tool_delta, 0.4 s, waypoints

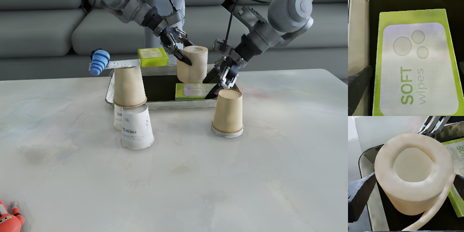R 60 309 857, 73 64 -22, -29 0 -96, 91. L 82 371 750, -65 76 1, 1 0 100, 99. Camera 383, 0 51 86, 100 1 0

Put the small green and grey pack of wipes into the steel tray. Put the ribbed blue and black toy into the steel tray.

R537500425500500500501 L557502409500500500501
